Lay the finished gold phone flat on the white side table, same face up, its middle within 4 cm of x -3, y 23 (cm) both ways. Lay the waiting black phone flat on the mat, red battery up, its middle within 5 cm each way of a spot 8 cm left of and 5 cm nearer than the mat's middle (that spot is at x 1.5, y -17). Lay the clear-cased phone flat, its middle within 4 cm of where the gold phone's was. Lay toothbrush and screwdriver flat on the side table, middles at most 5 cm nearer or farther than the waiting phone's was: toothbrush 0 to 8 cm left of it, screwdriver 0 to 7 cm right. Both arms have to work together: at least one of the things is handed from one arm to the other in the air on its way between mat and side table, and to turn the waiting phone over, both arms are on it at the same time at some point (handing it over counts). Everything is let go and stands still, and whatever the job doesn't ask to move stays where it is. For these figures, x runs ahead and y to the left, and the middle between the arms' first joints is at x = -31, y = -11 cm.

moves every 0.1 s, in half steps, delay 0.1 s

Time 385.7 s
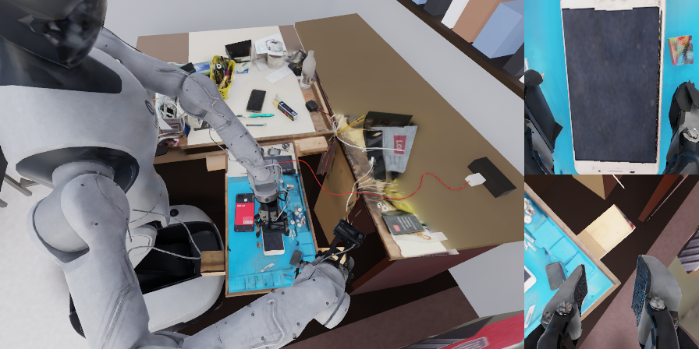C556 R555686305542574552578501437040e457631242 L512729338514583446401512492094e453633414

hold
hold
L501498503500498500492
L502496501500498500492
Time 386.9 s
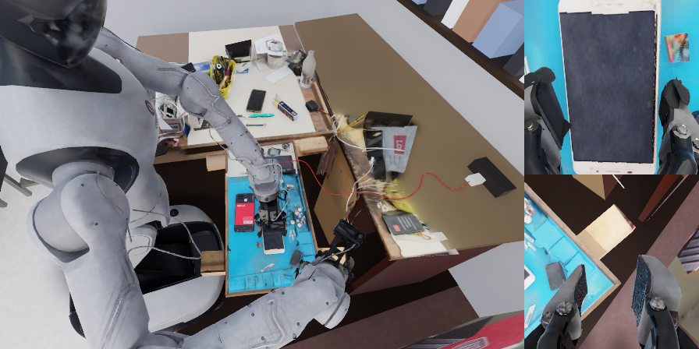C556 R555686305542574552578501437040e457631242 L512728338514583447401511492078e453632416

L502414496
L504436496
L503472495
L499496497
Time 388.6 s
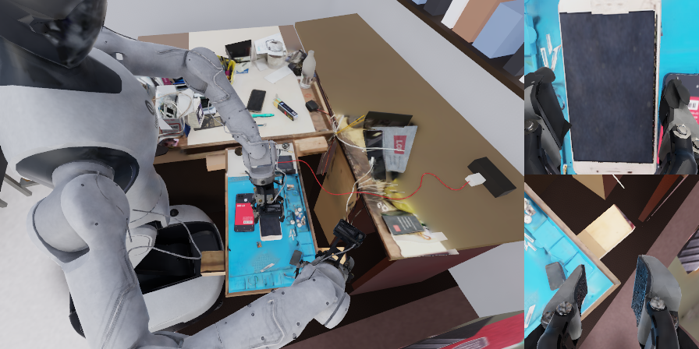C556 R555686305542574552578501437040e457631242 L508713348514583446401511492078e454622435

L444488617
L440496620501500503490
L440500620
L440502620
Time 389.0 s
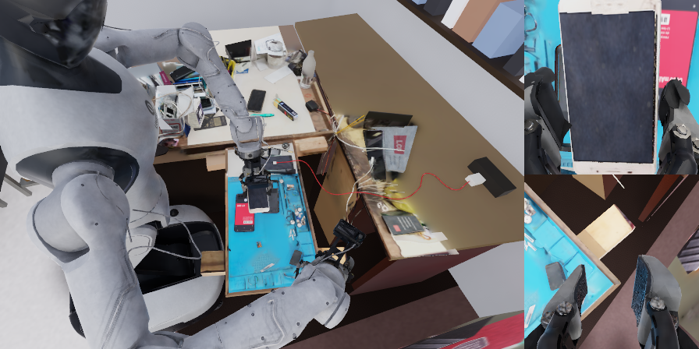C556 R555686305542574552578501437040e457631242 L497711372514583447401511491078e445616457

L442502621501500503490
L442502621
L444502622501498503490
L442502621
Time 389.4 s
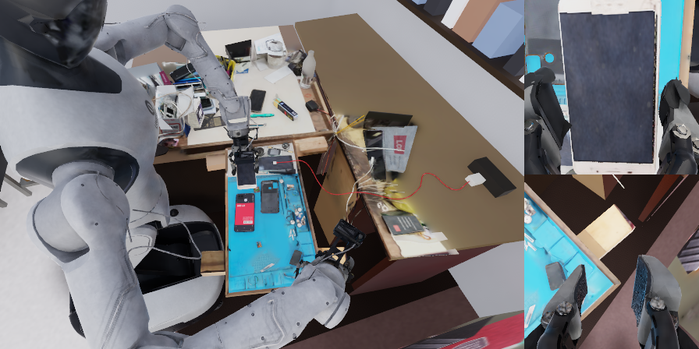C556 R555686305542574552578501437040e457631242 L486711396513584447401510491078e431611473

L442502621501498503490
L442502621
L444502622501496503490
L443502624
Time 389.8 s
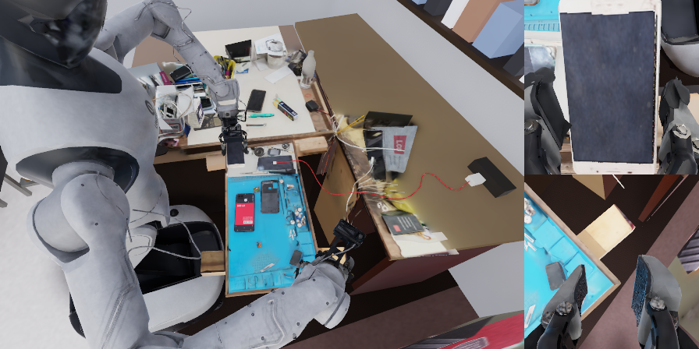C556 R555686305542574552578501437040e457631242 L474711420512584447401509491078e414606483

L445502624501498503490
L447504625
L447504625503496504490
L445512624503496504490
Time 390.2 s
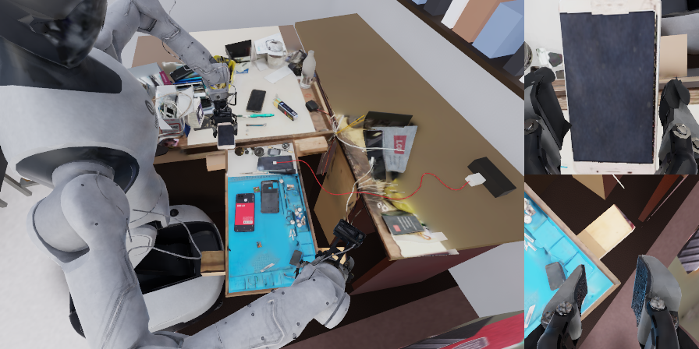C556 R555686305542574552578501437040e457631242 L463711445511584446401507491078e400603487

L447518621
L462540586
L474558552503496504490
L484566519e548522493
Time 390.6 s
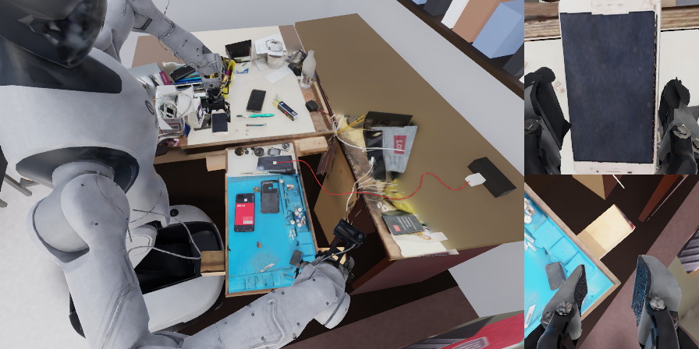C556 R555686305542574552578501437040e457631242 L455715465512584447401507489078e396603488

L490568506e552528490
L492552503
L491536500
L496520500
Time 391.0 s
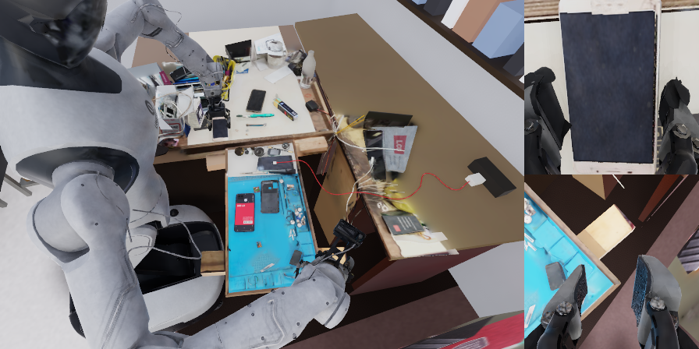C556 R555686305542574552578501437040e457631242 L454726466511584448401506489078e403608486

L496512500
L497506501
L498504499
L498504499500500500514
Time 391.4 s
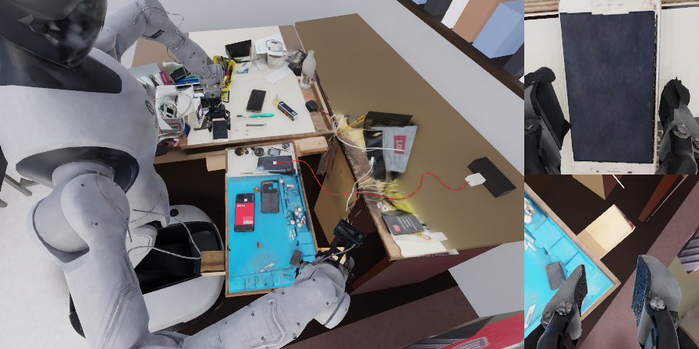C556 R555686305542574552578501437040e457631242 L454728466511584447401506489078e404609486

L497504501500500500512
L497504501499500502510
hold
hold
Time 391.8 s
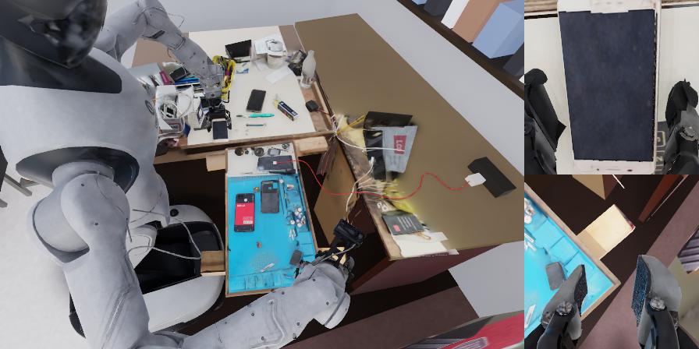C556 R555686305542574552578501437040e457631242 L454728466511584447401506489089e405609486

hold
hold
L497484501
L500468500
L510444507501494498500
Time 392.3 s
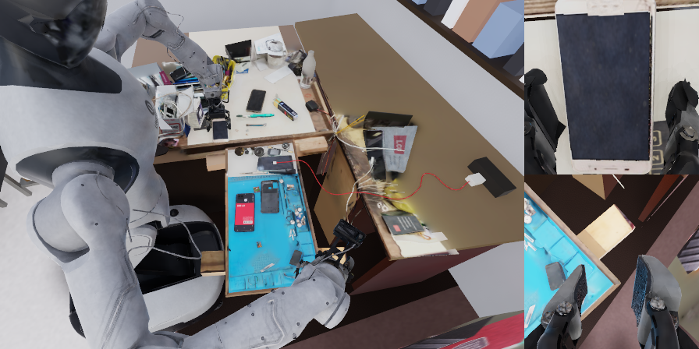C556 R555686305542574552578501437040e457631242 L453726466510584447401505489089e403608486

L516428512501490498500
L541440534500470496500
L562462551500454496500
L563480567501448498500
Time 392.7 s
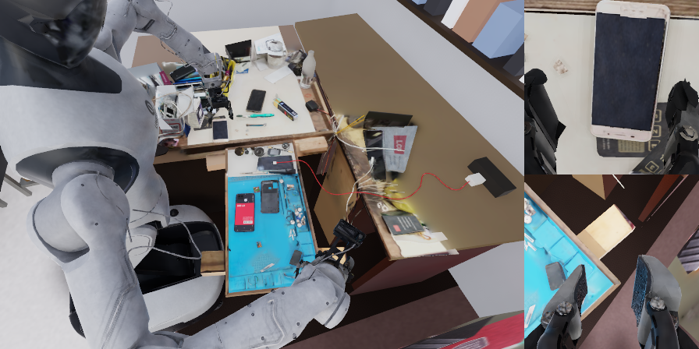C556 R555686305542574552578501437040e457631242 L458715470519584449404505473089e397603488

L566484570503446499500
L563488571503444499500
L561488566501444498500
L553492564503444499517
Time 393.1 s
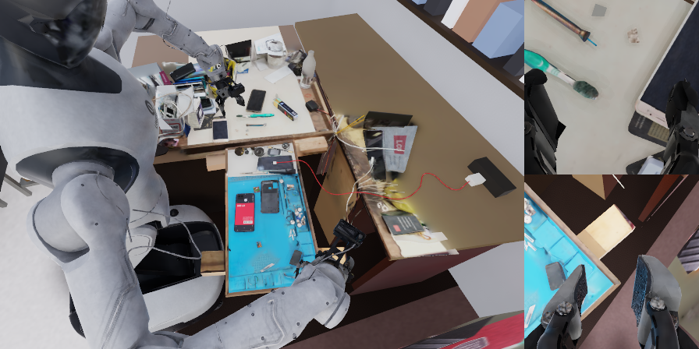C556 R555686305542574552578501437040e457631242 L472712484538584461422506437089e396603488

L549494558503446499517
L540496549501446498511
L533500541501446498500
L523504534501446498500
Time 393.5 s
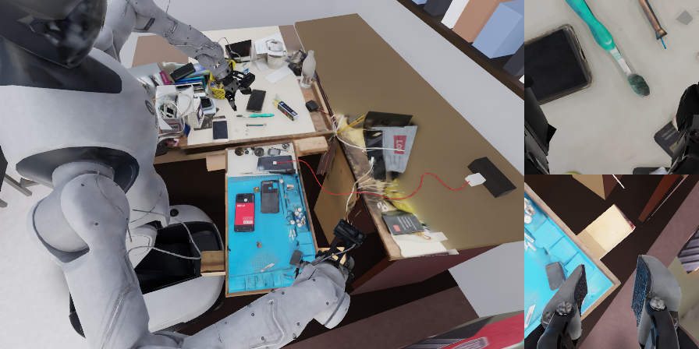C556 R555686305542574552578501437040e457631242 L482711496551584481455508411105e396604488

L518506531500446500500
L515508528498444499500
L516508526499444497500
L516510521500448500500
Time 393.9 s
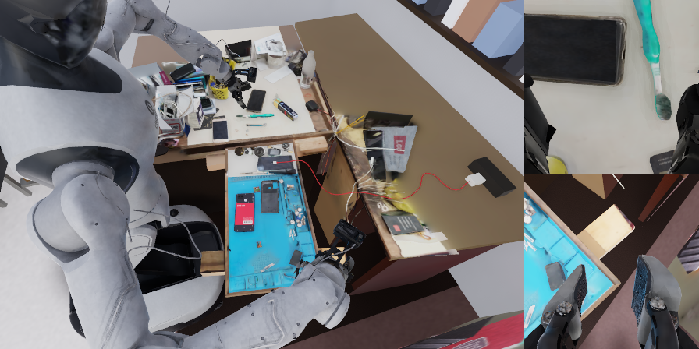C556 R555686305542574552578501437040e457631242 L486712504555583505496509400105e396605487

L516510521500448500500
L520508523499446497500
L518510522499446497500
L519508525501446498500
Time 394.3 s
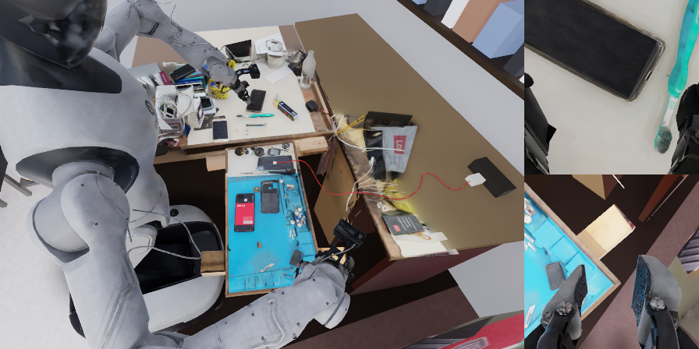C556 R555686305542574552578501437040e457631242 L489714510549583527537508407105e401607487

L521508526501446498500
L522508527501446498500
L520508528501446498500
L519508529501446498500
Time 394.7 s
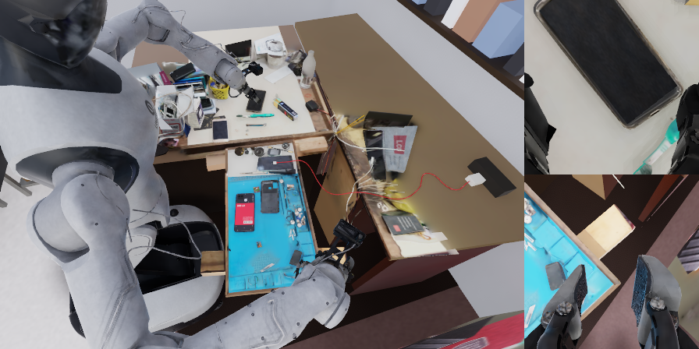C556 R555686305542574552578501437040e457631242 L492716517535582545571508430105e410613484

L519508529501446498500
L519508529501446498500
L519508529501446498500
L515506523501456498500
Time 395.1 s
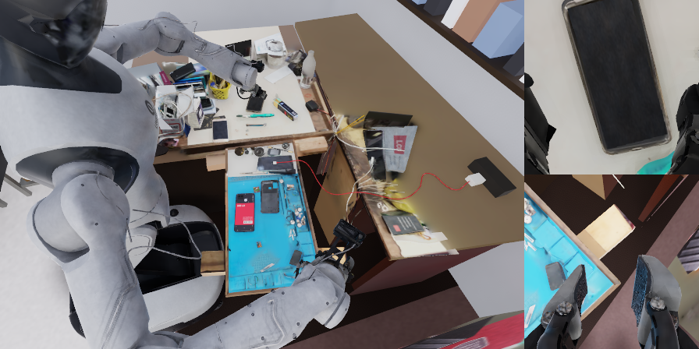C556 R555686305542574552578501437040e457631242 L495718523515582555593508463105e421620477

L512504517501468498500e554516458
L505502512501484498500e534502477
L507492513
L502494505
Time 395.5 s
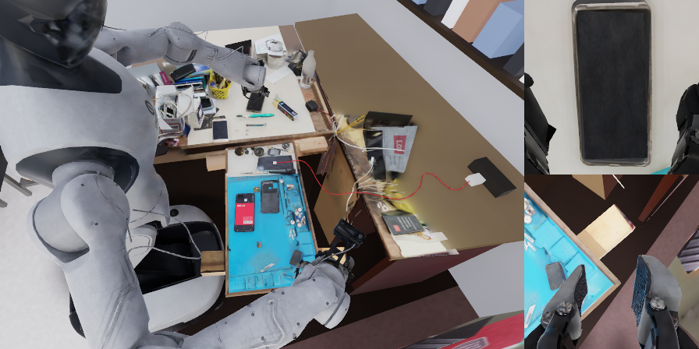C556 R555686305542574552578501437040e457631242 L497719526505582557598507481105e430624470

hold
hold
L501498503
hold
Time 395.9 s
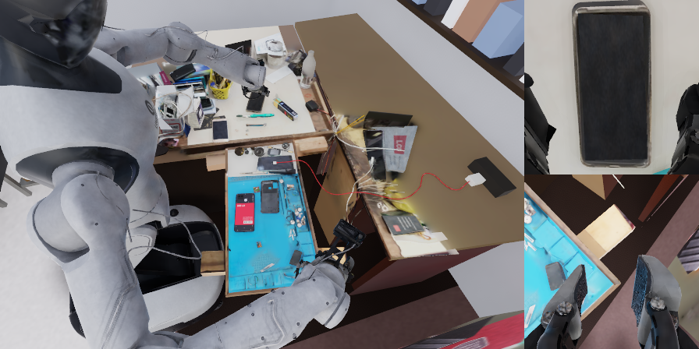C556 R555686305542574552578501437040e457631242 L497719526505582557598507481105e430624470

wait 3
L500504500
L499508502
L498512499499498502500
L498512495
L498512495
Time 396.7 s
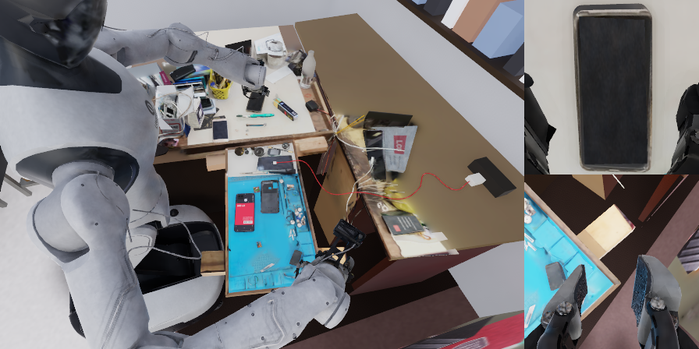C556 R555686305542574552578501437040e457631242 L497719527505582557598507482105e430624469

L497516496
L497518496
L496514496
L495512497500498500500e511496492
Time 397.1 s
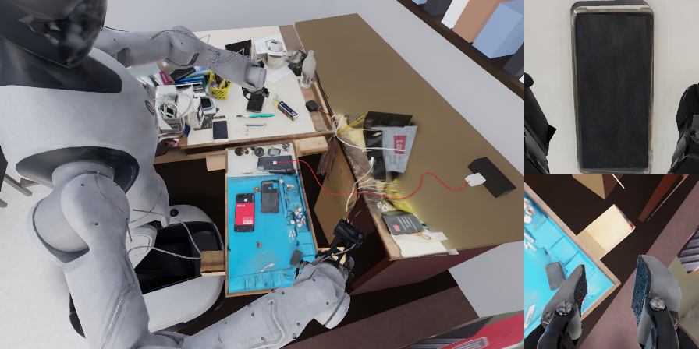C556 R555686305542574552578501437040e457631242 L497721527505582557598507483105e432626468

L497514496e514498489
L501508503
L500506500
L497512496
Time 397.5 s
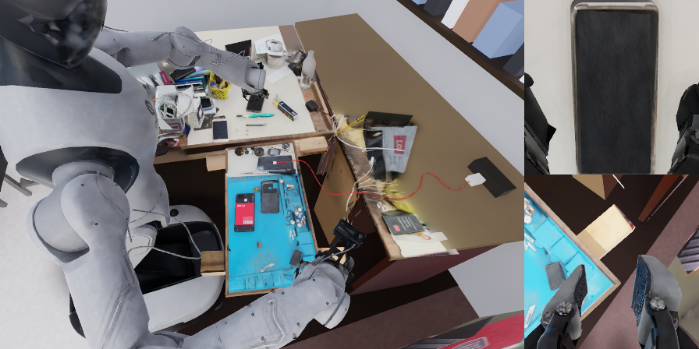C556 R555686305542574552578501437040e457631242 L496723527504582557598506484105e433626467

L498516495
L498518495
L500512496
L499512497
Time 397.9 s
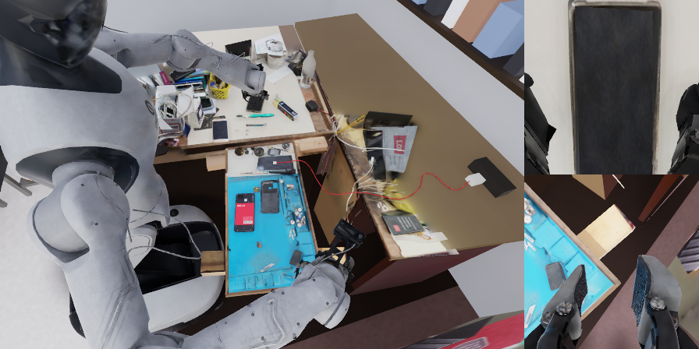C556 R555686305542574552578501437040e457631242 L496725527504582557598506484105e434627465

L499514497
L497514496
L497512496
L498514495
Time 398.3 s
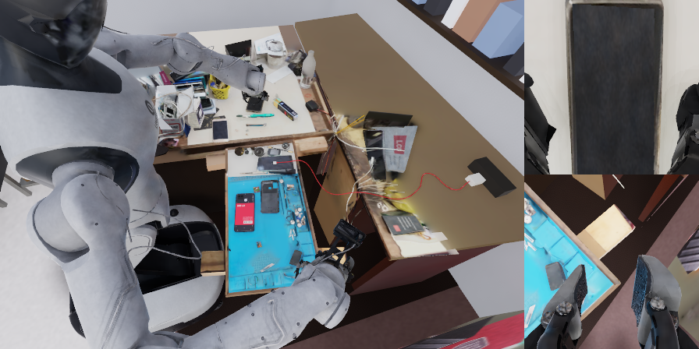C556 R555686305542574552578501437040e457631242 L496727527504582557598506484105e435629463

L500514496e513508482
L500514496e513508482
L501506503
L500506500
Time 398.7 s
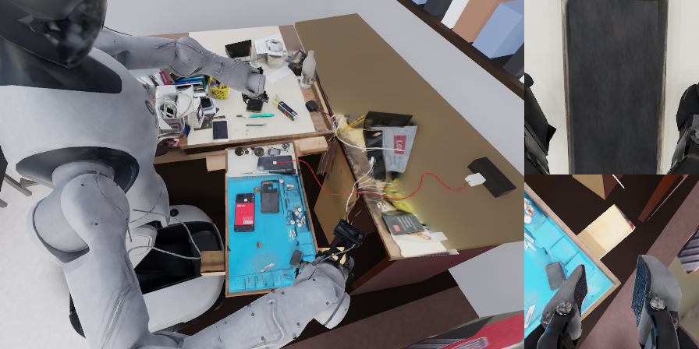C556 R555686305542574552578501437040e457631242 L496729526504582557598506484105e436630461

L497512496
L498512495
L498512495
L498514495
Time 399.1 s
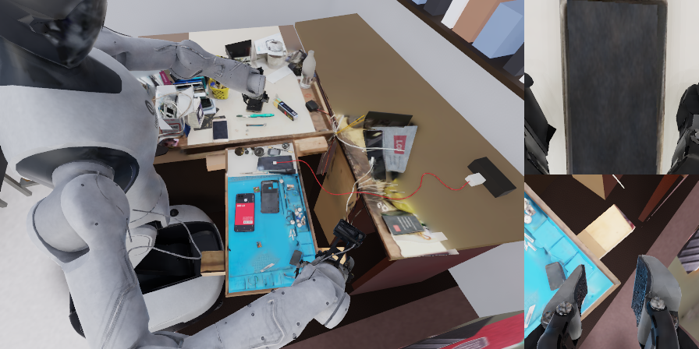C556 R555686305542574552578501437040e457631242 L496730527504582558599506484106e437632459

L496516494
L500500500500500500500
L500500500
hold
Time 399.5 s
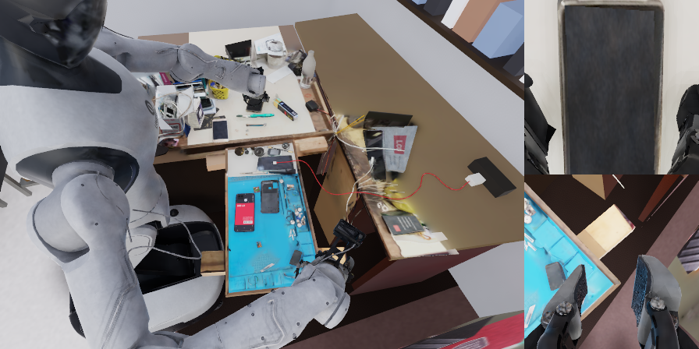C556 R555686305542574552578501437040e457631242 L497730528505581558599506484106e438633457

hold
L500502496500500500492
L500498496500500500492
L498496499500500500462
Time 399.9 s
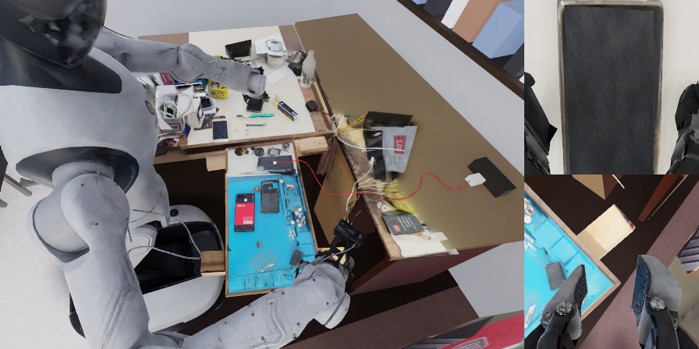C556 R555686305542574552578501437040e457631242 L497729528505581558599506484102e438633457

L500498500500500500466
L501500498500500500478
L501500498500500500478
L501500498500500500478
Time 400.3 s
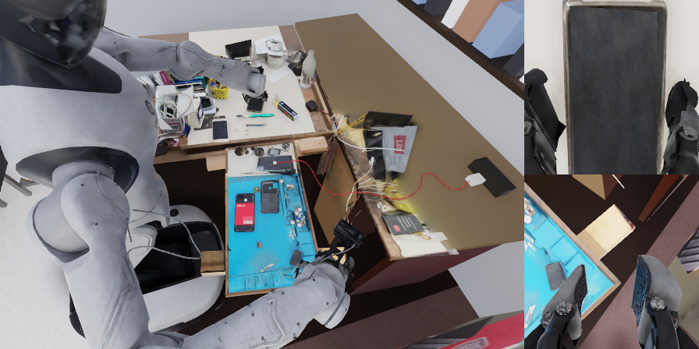C556 R555686305542574552578501437040e457631242 L497729528505581558599506484088e437632459

L500488500
L500476500
L504440502
L504414502
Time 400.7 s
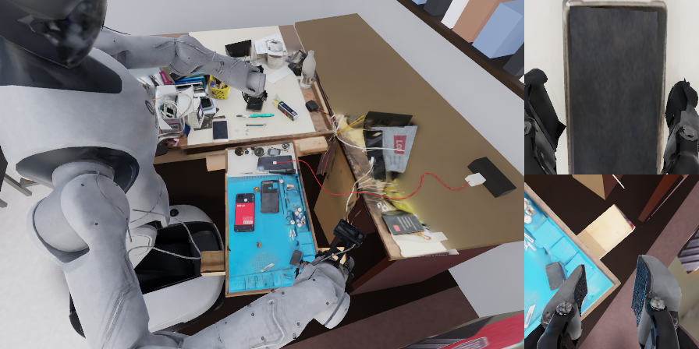C556 R555686305542574552578501437040e457631242 L496726527504581558599506484088e436628463

L509438500
L507476499
L504498497
L501498503
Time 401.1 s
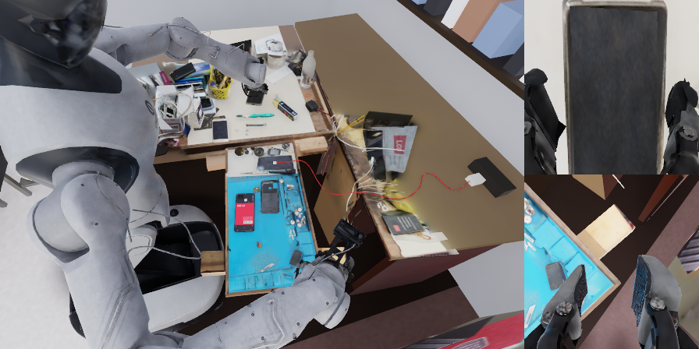C556 R555686305542574552578501437040e457631242 L497717527505582558599506484088e432620470

L500496504
hold
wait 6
L503494481500508500490
L505488462500516500490
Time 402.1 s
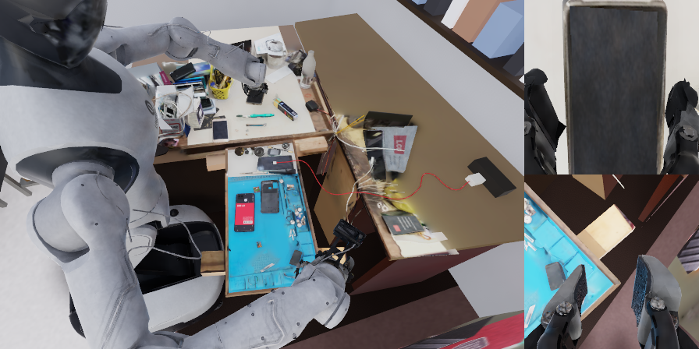C556 R555686305542574552578501437040e457631242 L497716527505581558598506483088e431619471

L510478420498534499490
L515470389500546500490
L515478367497554501490e473444527
L516490360497556501490e491450513
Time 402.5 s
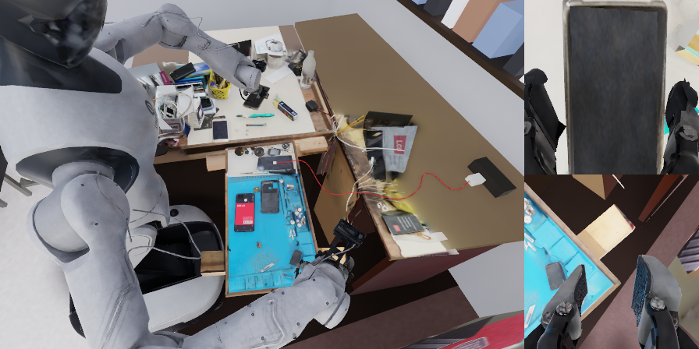C556 R555686305542574552578501437040e457631242 L499712511520580556591506459088e425611477

L511494365500556500490
L512500363500556500490
L510502362499556502490
L511504360499556502490
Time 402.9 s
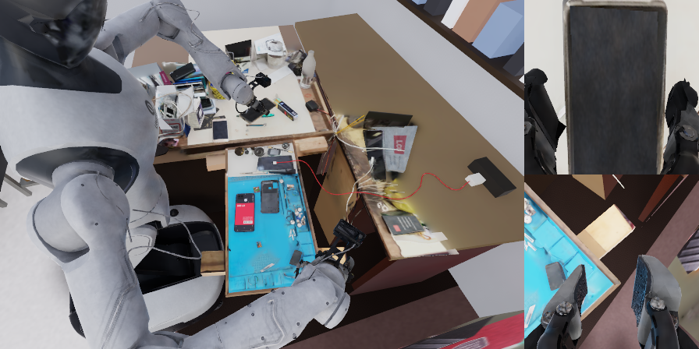C556 R555686305542574552578501437040e457631242 L502710484541580544568506427088e424604478

L512502359500556500490e538474478
L509504360499556502490e545472473
L510500362502558501490
L509500364502556501490
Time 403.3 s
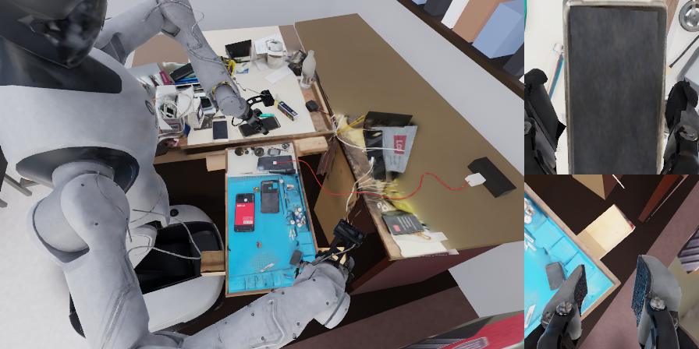C556 R555686305542574552578501437040e457631242 L505710456555580525533506406088e431600474

L508504363499556502490
L510502362499556502490
L509502364502556501490
L509502364502556501490
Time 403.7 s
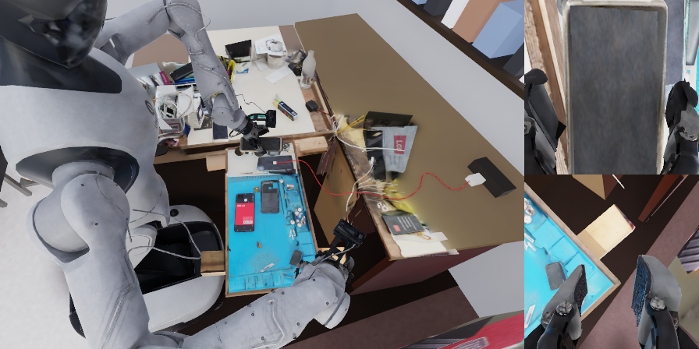C556 R555686305542574552578501437040e457631242 L508710428560580501494507400088e440597466

L509502366502556501490
L512500368503556499490
L512502368503556499490
L512502368502556501490
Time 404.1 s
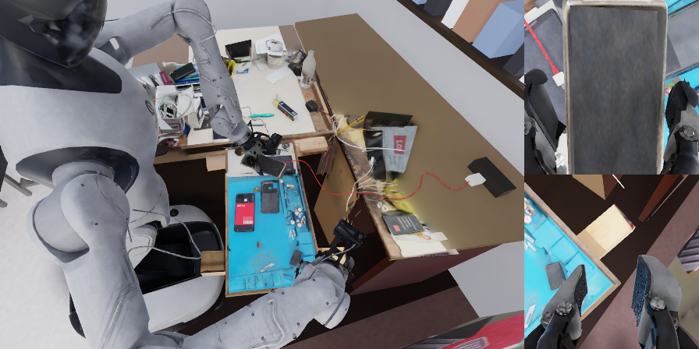C556 R555686305542574552578501437040e457631242 L509711400556580478454508411088e450595454

L514500368502554501490e533508434
L514498368501554498490e529514432
L511502365501554498490
L511504365503556499490
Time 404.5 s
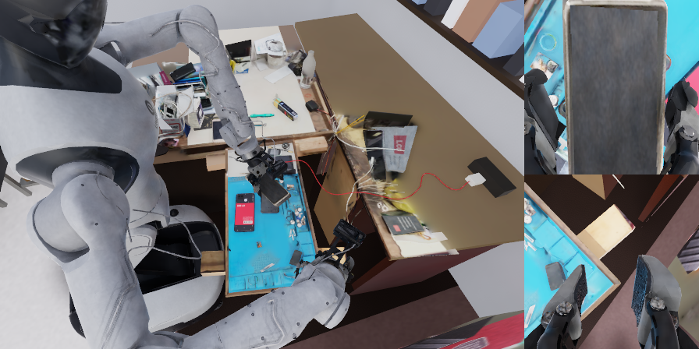C556 R555686305542574552578501437040e457631242 L511710373543580458423508437088e457597439

L514502364500554500490
L515502367500554500490
L512510372501552498490
L513518375501550498490e494582403
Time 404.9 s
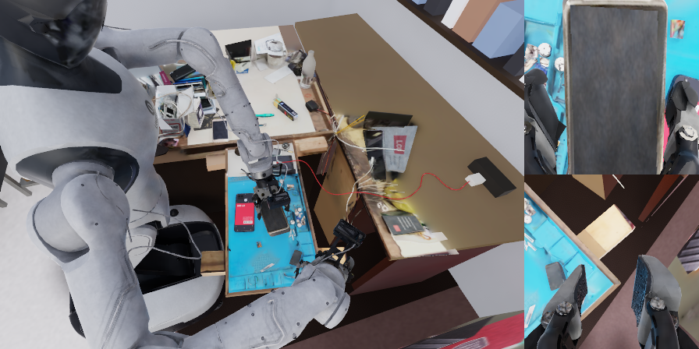C556 R555686305542574552578501437040e457631242 L513711346523581445404508473088e460603421

L508542417501530498490e485594432
L507558454498510499490
L498566486
L497562492
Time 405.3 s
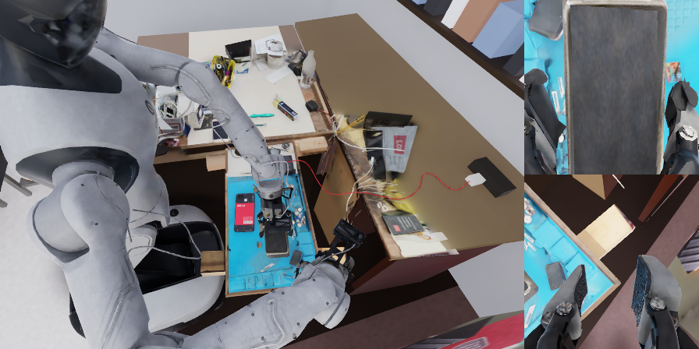C556 R555686305542574552578501437040e457631242 L515719333512581442401510493088e458618407

L497546496
L494528495
L495512493e489524499
L496508496e492520503
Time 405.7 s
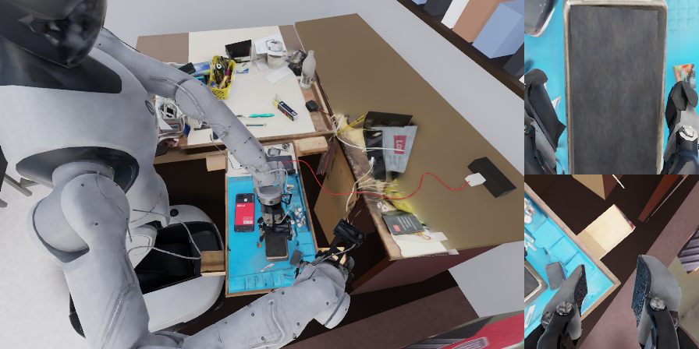C556 R555686305542574552578501437040e457631242 L515727333512581443401510493088e454627403

L497500492496496503490
L499502497
L496502498499500502514
L497502496499500502509
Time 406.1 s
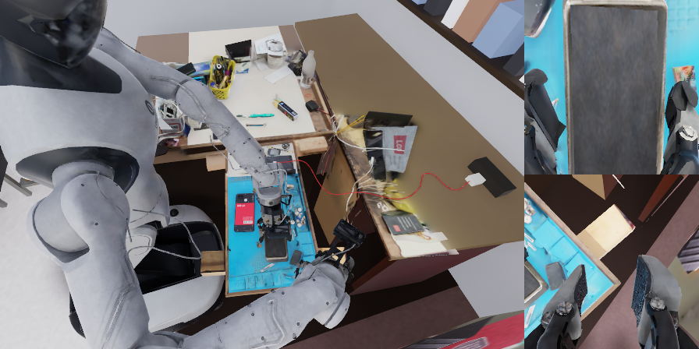C556 R555686305542574552578501437040e457631242 L515727332512581442401510492089e453629403

L497502496499500502507
L496502498
hold
hold
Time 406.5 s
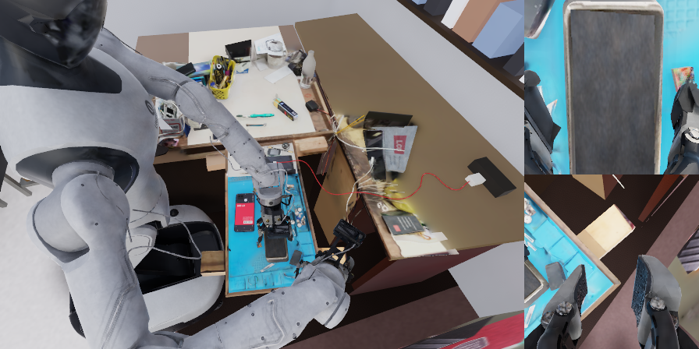C556 R555686305542574552578501437040e457631242 L514728332512581442401509492097e453629404

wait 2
L500482500
L500464500
L500432513
L496410527
L490398555e525408606
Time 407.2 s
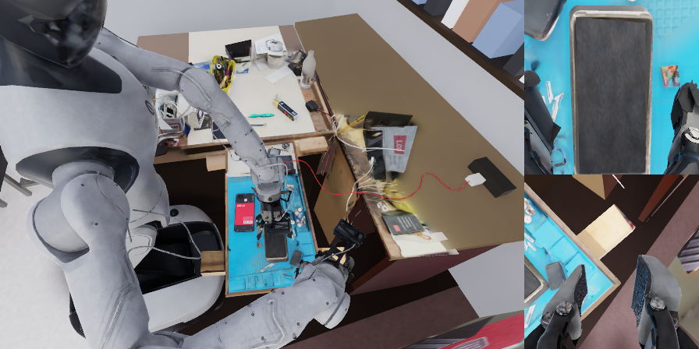C556 R555686305542574552578501437040e457631242 L513719333512581442401508492097e457620411

L482400576e509410616
L483418570
L485436553
L491466527
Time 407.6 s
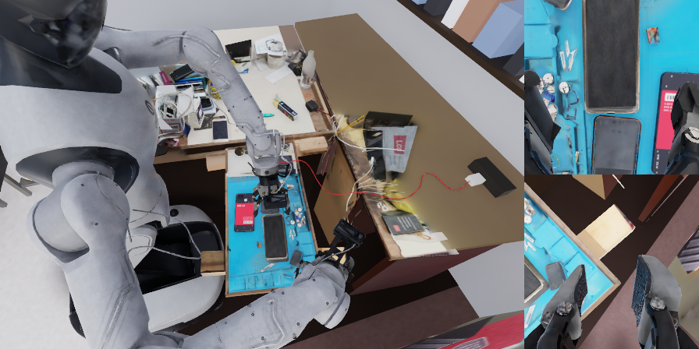C556 R555686305542574552578501437040e457631242 L510702346512581442401508492097e459605429

L499484511
L500496500
L502496501
L504498502
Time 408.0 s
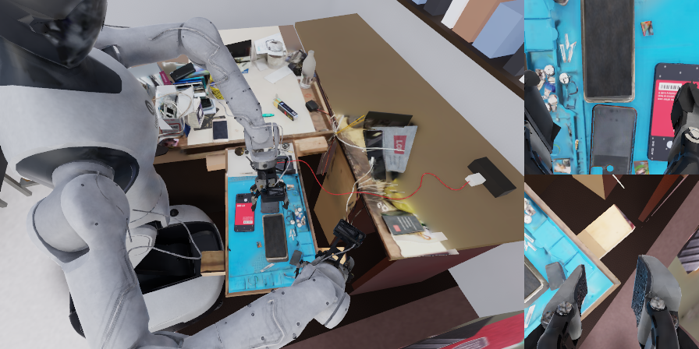C556 R555686305542574552578501437040e457631242 L509699348511581442401508492097e459601433

L504498502
hold
hold
hold
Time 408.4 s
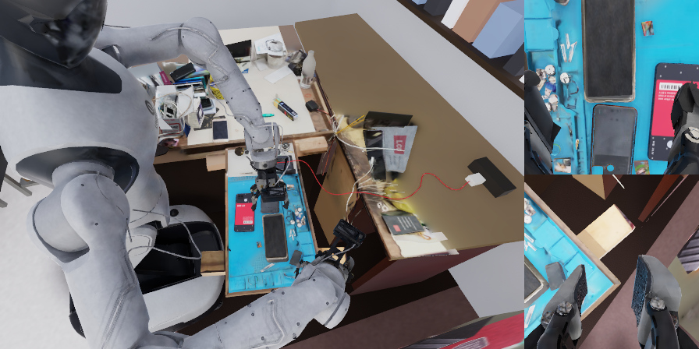C556 R555686305542574552578501437040e457631242 L509699348511581442401509492097e459601433

hold
hold
hold
hold
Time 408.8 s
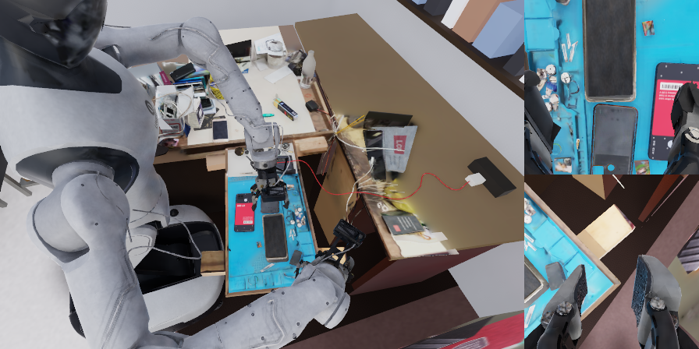C556 R555686305542574552578501437040e457631242 L509699349512581442401509492097e459601433

hold
hold
hold
hold
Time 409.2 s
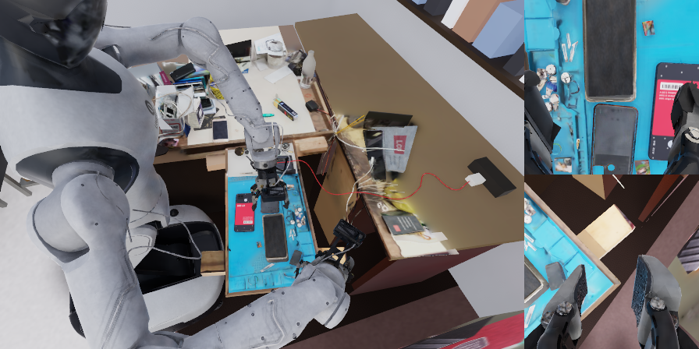C556 R555686305542574552578501437040e457631242 L510699349512581442401509492097e459601433

done
